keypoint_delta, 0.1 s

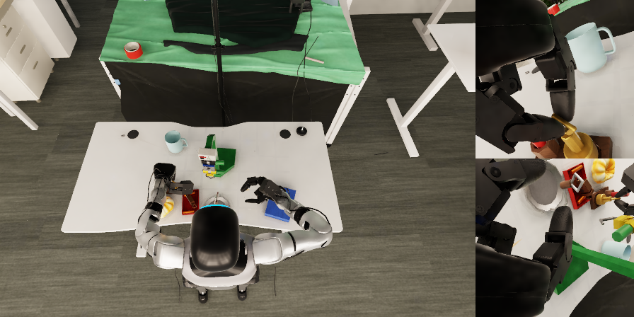R 28 976 407, -88 37 -31, -33 0 94, 35, tips 2 60 132, 0 105 127, -44 44 62. L -295 1073 515, -21 98 5, -22 1 -98, 3, tips 19 -77 125, 18 -83 128, -33 -36 59. Camera 1157, 0 86 50, 100 0 0

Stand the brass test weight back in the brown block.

R500500500502500494498500506t500500500i500499500 L501503499501499505499499496i500500500
